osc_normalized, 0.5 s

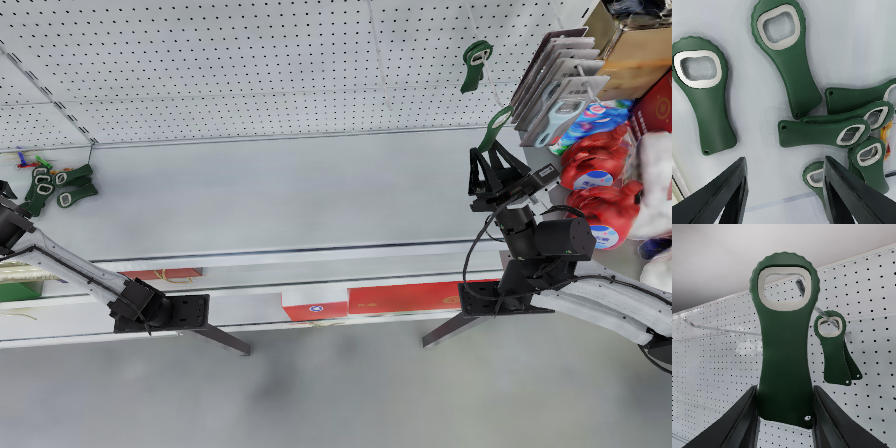R 172 -262 364, 78 41 48, 49 -87 -4, 36. L 255 774 70, 18 2 -98, 98 -7 18, 52. Camera -187 -3 928, 39 -1 -92, -4 -100 -1

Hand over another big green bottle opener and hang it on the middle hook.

[0.043, -0.017, 0.007, -0.026, 0.003, -0.044, 1.00, -0.112, 0.115, -0.028, 0.012, 0.099, 0.044, -0.07]
